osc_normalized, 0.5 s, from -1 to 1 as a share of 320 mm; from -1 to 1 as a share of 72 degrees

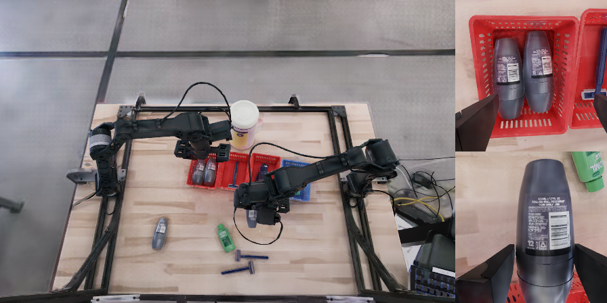R -85 -74 97, -10 31 -95, 4 95 30, 45. L 83 92 126, -1 -8 -100, -14 -99 8, 74. Camera -302 3 1050, 41 1 -91, 0 -100 -1

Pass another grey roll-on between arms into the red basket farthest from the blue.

[0.061, 0.169, 0.116, 0.319, 0.041, 0.033, 0.25, 0.000, 0.000, 0.000, 0.000, 0.000, 0.000, -0.87]
